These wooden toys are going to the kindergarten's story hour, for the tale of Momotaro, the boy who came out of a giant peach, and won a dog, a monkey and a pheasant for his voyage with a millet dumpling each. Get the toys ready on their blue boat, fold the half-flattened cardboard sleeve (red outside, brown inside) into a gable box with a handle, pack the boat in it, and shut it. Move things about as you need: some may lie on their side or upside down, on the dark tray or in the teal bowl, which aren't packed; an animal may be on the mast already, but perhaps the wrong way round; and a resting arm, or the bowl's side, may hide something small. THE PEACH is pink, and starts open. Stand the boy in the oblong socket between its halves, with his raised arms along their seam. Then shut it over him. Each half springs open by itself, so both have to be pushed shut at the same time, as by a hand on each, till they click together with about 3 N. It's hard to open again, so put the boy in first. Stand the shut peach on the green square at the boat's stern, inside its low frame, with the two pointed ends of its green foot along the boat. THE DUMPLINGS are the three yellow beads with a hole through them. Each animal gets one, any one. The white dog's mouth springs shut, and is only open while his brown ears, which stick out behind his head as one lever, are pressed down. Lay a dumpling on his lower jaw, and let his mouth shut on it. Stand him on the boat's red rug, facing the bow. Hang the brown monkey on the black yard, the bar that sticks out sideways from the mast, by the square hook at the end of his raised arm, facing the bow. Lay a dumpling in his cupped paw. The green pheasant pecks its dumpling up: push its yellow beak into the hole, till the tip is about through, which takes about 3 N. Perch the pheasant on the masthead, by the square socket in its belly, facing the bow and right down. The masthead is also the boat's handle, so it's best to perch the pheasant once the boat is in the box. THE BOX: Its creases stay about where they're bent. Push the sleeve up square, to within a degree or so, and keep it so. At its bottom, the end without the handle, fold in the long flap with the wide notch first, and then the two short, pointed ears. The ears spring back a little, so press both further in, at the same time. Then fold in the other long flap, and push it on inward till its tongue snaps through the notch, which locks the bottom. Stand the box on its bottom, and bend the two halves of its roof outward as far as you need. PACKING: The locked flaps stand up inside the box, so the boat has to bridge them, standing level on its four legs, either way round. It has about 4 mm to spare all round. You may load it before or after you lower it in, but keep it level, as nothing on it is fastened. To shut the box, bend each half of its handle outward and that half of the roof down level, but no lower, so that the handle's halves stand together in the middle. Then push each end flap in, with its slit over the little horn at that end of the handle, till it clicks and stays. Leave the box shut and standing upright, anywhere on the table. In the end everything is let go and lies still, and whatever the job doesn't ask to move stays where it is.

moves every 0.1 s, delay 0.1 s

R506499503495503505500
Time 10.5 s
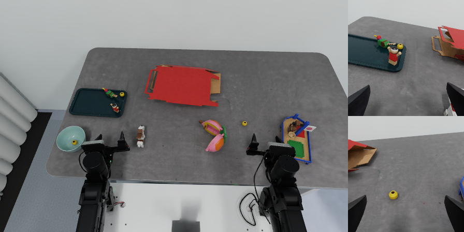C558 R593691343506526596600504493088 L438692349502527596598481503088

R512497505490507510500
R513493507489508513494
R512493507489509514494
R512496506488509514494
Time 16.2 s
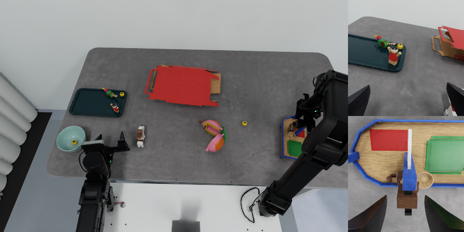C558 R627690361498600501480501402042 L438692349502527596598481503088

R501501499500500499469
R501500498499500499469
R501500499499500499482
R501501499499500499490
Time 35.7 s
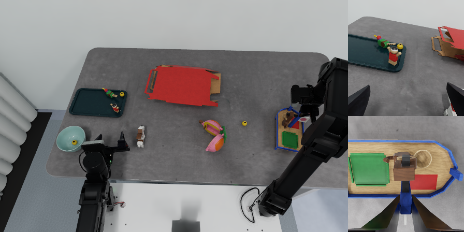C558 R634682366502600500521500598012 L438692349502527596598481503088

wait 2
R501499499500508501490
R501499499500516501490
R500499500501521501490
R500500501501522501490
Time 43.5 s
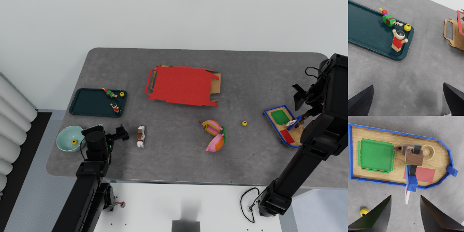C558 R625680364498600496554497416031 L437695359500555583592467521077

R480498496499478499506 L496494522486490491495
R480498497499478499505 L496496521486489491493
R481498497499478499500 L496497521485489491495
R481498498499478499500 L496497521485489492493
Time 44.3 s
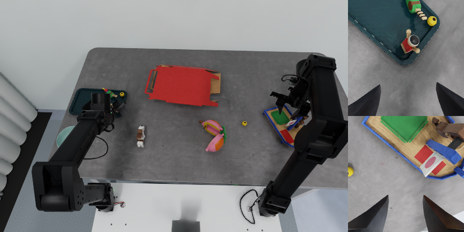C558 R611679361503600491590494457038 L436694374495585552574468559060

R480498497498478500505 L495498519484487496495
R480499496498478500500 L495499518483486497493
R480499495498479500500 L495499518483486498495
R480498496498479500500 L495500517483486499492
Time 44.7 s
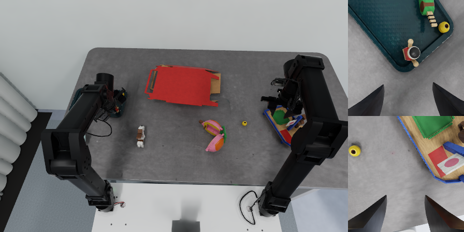C558 R605680360506599489598492483042 L435694383493594533563479575052

R480499496498478500500 L495500517483486500494
R480499495498478500500 L495500516482486501492
R480499496498478500500 L494499515482486502495
R479499496498479501500 L495500506487490502500
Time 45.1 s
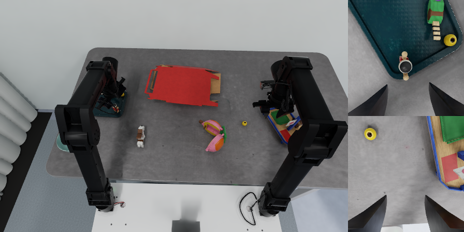C558 R598680359510599489599491511042 L435693392490599512549495587044

R479500496498479501500 L496501497493495502500
R479500495498478500505 L498499495497498502500
R480500496498478500505 L497498499
R480501497498478501500 L498498500
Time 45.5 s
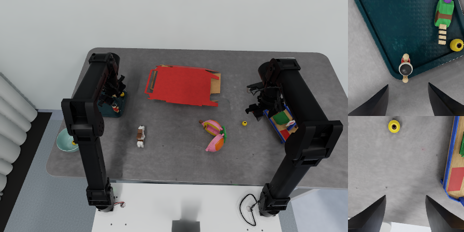C558 R591680359513598488592492538046 L435694392489599506546500589044

R480501497498479501500 L497498499
R479501496498479500500 L497498500
R479501496498478500500 L497499500
R479502496497478501500 L497499499
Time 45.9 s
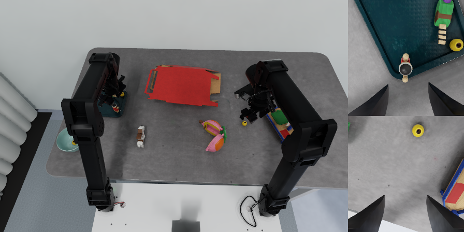C558 R584681358517598489579493561046 L435694392489599506546500589044

R480502497497479501500 L497499500
R479502497497479501500 L497499500
R479503496497479500500 L497498500
R479504496497478500500 L497498500
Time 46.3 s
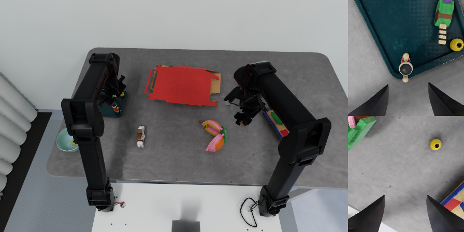C558 R577682358520598491559495580046 L435694392489599506546500589044

R479504496497478500500 L497498500
R479504496496479501500 L497499500
R479504496496479501500 L497499500
R479503496496479500500 L498499500
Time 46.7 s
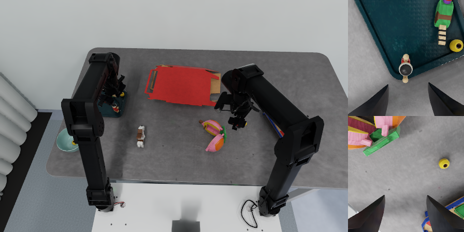C558 R570683357523597493535498593046 L434694392488599506546500589044

R479503496496478500500
R487502497497486500500
R488502497497488500500 L498499500
R487502497497488500500
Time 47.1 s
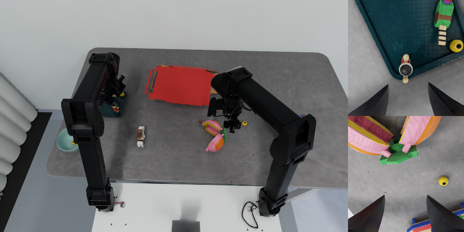C558 R565684358526596496515500599046 L434694392488599506546500589044

R486502495497487501500
R491501496497492501500
R492501497498493501500
R491501496497493501500
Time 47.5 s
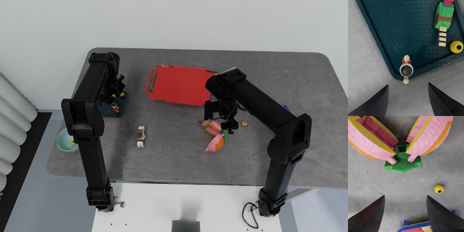C558 R561685357527596497503502600046 L434693392487599506546500589044

R490502496497491501500
R491502496497491500500
R491502496497491500500
R493501496498494501500
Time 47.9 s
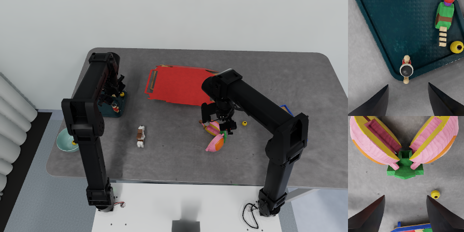C558 R558685357528596498492504600046 L434693392487599506546501589044

R496500497498498501500
R498500497
R498500497
R498500496
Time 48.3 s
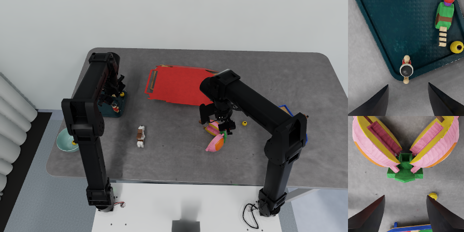C558 R557685357528596499491504599046 L434693392487599506546501589044

R498500496
R498500496
R499501496
R499501496
R499500496
R498500497
R498500497
R498500496
R499500496
R499500496
R497510496500499495517 L496514501500503500492
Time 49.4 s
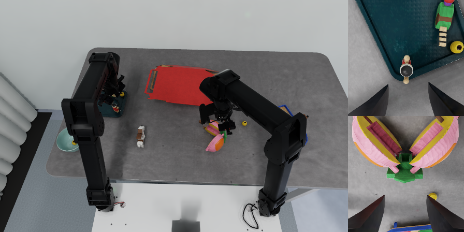C558 R557685358528596499490504599046 L434693392487599506546501589044

R495520496502499489517 L492527501500506500492
R495525498503499489516 L493530502500506500494
R498523499503501492509 L496524505501504499500
R503518501502502496505 L499517505
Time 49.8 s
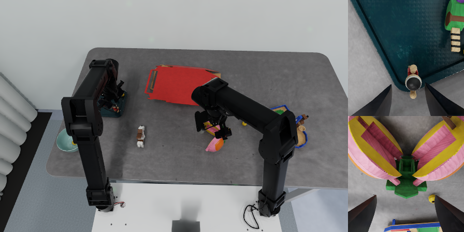C558 R556693357541591502488503599069 L431703392487599505549502587036

R505516500 L500513503
R504512499 L501507502
R503510500 L502503502
R500505499 L502502501
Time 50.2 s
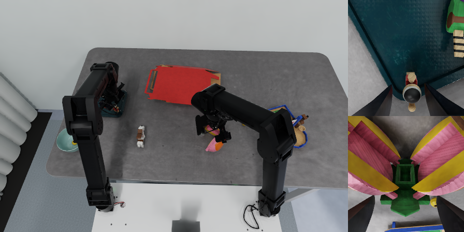C558 R558698357543590503490502599069 L430706392487599506550502587035

R499501498 L502502500
R499499498499500501473 L502501500501501499473
R499499498499500501473 L502501500501501499473
R499499498499500501484 L502500500500501499485
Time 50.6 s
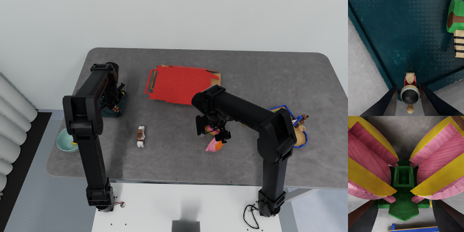C558 R558699357543590503490502599054 L430707392487599506550502587020

R499500498499500501490 L502500501500501499489
R499500498499500501489 L502500501500501499489
R499500498499500501489 L502500501501501499489
R503499499499500508490 L502485500
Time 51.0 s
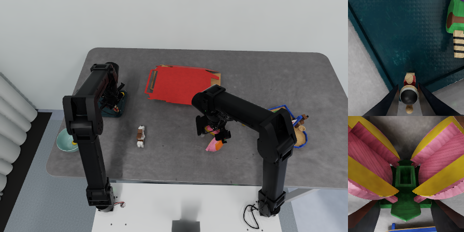C558 R558699357543590503490502599054 L430707392487599506550501587020

R507499499498500515490 L502470499
R505499499498500512490 L502474499
R505499499498499513490 L502474498
R505499499498499517490 L502470497
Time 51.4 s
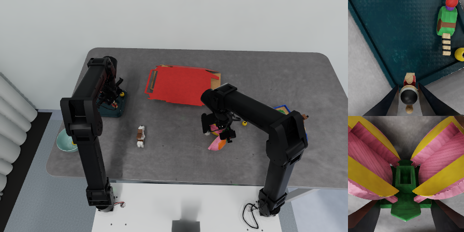C558 R562699357530595502490501599054 L431697393487599507550500587020

R506499499497499521490 L502477498
R506499500498498520490 L502492497
R504500501499498521490 L502501497
R503501501499498522490 L502501499
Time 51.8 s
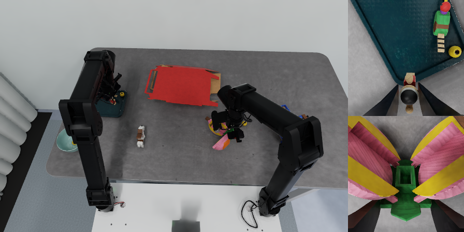C558 R568701357508600499491501600054 L431691392487599507550501587020

R502501501499498523490 L502501500
R501501501499498522490 L502501500
R501502501499498522490
R500502501499498523490
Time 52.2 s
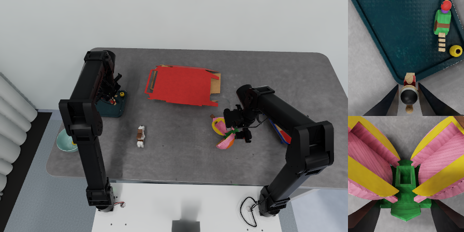C558 R572703357483599498491501600054 L431691392487599507550501587020

R500503501500498523490
R499503501500498523490
R498503501500498523490
R498504501500498524490
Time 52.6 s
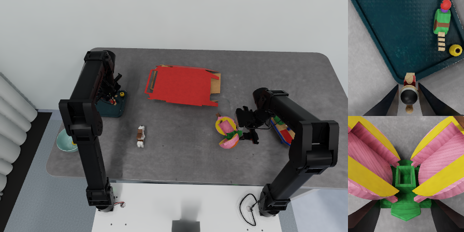C558 R575707357461592497492500600054 L431691392488599507550500586020

R498504501500498524490
R497504501500498524490
R497504501500499523490
R496504501500499522490
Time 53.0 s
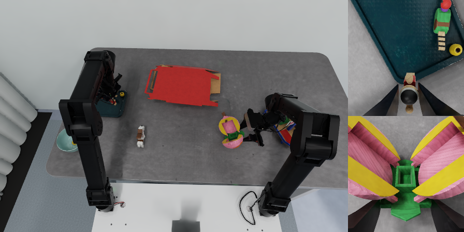C558 R578711358439579496492499600054 L431691392488599507550500586020

R495501501500499516490
R495500500500499514490
R496500500500500515490
R496501499499500516490
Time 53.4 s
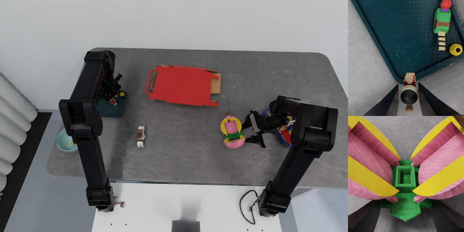C558 R578714358427568495491497600054 L431691392488599507550500586020

R496501499499500517490
R496500499499500517490
R496499499498501516490
R496497499499501511490
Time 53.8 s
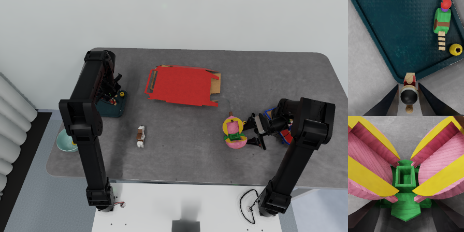C558 R578717358417555494491497600054 L431691392488599507550500586020

R495495499499501506490
R495494499499501504490
R496494499499501504490
R496494499499501504490
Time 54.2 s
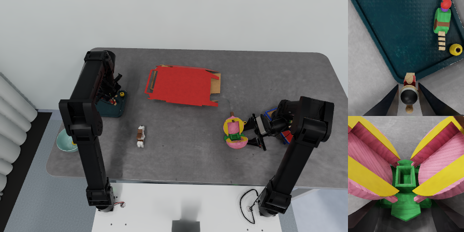C558 R578718358415553495491496599054 L431691392488599506550500586020

R495494499498501504490
R495494499498501504490
R496494499498502504490
R496494499498502504490
